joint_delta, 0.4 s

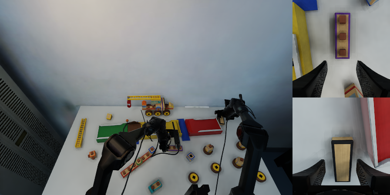R joints -16 137 -112 0 54 -4, 516 -432 24, 25 -5 -97, 21 98 0, 53. L joints -40 117 -84 -17 53 60, 300 -20 50, -1 -25 -97, -100 1 0, 52. Camera -112 80 872, 70 2 -72, 1 -100 -1

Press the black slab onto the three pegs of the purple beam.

R500511493503500499459 L500500500500500500501
